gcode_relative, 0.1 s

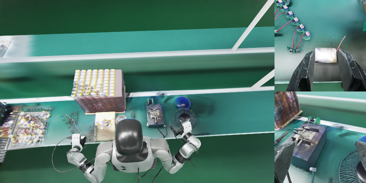R 164 -281 181, 89 38 -27, 38 -92 -5, 82. L 135 351 22, 76 -4 -64, -4 -100 2, 28. Camera -121 -16 1073, 50 -3 -86, -6 -100 0

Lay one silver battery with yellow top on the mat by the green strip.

T2 G91 G1 X-0.7 Y-0.5 Z-2.3 A0.0 B0.0 C0.0 S16.7
